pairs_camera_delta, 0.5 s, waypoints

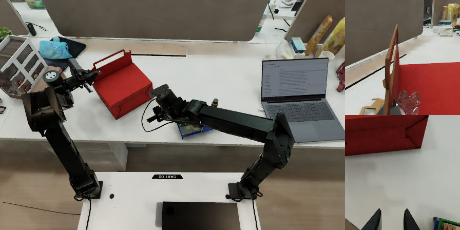R -50 -24 843, -40 -14 91, 85 -44 31, 23. L -342 -197 929, 78 -52 35, 62 70 -34, 3. Camera 869, 2 -53 -85

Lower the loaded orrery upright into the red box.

R: position x=+162 y=+27 z=-20 rotation rx=-10.8 ry=+13.0 rz=+8.9 grip=+3 | L: position x=+86 y=+22 z=-89 rotation rx=+27.1 ry=-18.7 rz=+11.4 grip=-3
